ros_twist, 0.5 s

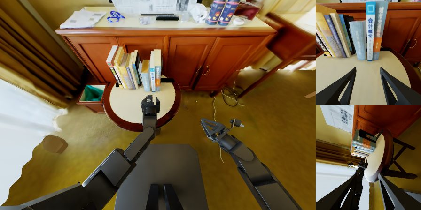R 358 -198 152, 81 56 -17, 6 -37 -93, 50. L 533 64 99, 98 0 -19, 0 -100 -1, 58. Base. Camera 218 28 565, 49 -1 -87, 0 -100 1

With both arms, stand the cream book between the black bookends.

right_twist: {linear: {x: 0.000, y: 0.000, z: 0.000}, angular: {x: 0.00, y: 0.00, z: 0.00}}
right_gripper: {position: 0.050}
left_twist: {linear: {x: -0.002, y: -0.005, z: 0.014}, angular: {x: 0.00, y: -0.03, z: -0.01}}
left_gripper: {position: 0.060}
cmd_vel: {linear: {x: 0.000, y: 0.000}, angular: {z: 0.000}}
